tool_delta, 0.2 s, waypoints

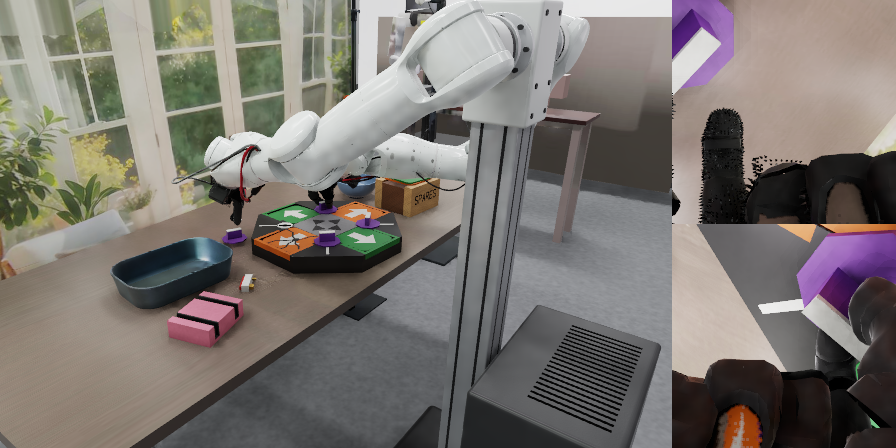R -32 488 1329, 0 100 0, 54 0 -84, 10, tips 0 -145 189, 7 -148 180, 0 -131 118, 8 -123 102, 20 -127 101. L -262 486 1215, 5 99 -12, -39 12 91, 28, tips -31 142 190, -14 168 184, -19 132 96, -3 134 89, 8 132 78. Camera 550, 0 38 92, 100 0 0

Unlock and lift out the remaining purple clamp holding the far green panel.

R500501499500500481490t500500500i500500500 L500500500500500500502t500500500i500500500
